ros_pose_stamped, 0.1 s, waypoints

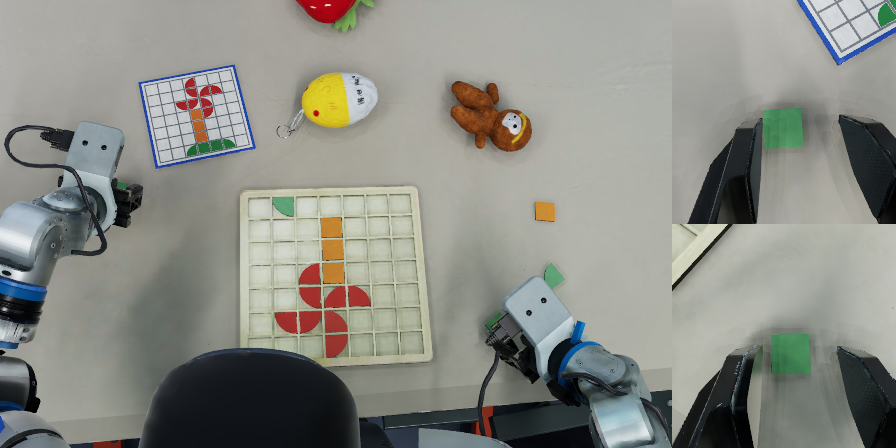R 165 -280 23, 56 25 -79, 54 -84 12, 45. L 374 157 24, 55 -18 -81, -33 -94 -1, 44. Camera 1 1 850, 34 -11 -93, -11 -99 7
right_pose: {position: {x: 0.1650, y: -0.2800, z: 0.0229}, orientation: {x: -0.903, y: -0.284, z: -0.321, w: 0.037}}
right_gripper: {position: 0.0452}
left_pose: {position: {x: 0.3739, y: 0.1572, z: 0.0236}, orientation: {x: 0.939, y: -0.161, z: 0.301, w: 0.045}}
left_gripper: {position: 0.0437}

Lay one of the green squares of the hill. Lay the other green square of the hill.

right_pose: {position: {x: 0.1655, y: -0.2800, z: 0.0230}, orientation: {x: -0.903, y: -0.286, z: -0.319, w: 0.038}}
right_gripper: {position: 0.0457}
left_pose: {position: {x: 0.3750, y: 0.1671, z: 0.0216}, orientation: {x: 0.941, y: -0.145, z: 0.305, w: 0.030}}
left_gripper: {position: 0.0442}
